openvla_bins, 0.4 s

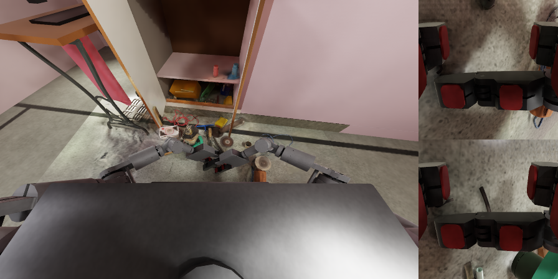R 12 228 891, -66 46 60, -75 -35 -56, 106. L 95 167 928, 69 33 65, 73 -33 -60, 106. Base. Camera 931, 0 -54 -84

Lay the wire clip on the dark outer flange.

128 128 128 128 128 128 254 131 135 123 129 129 128 255 128 128 128
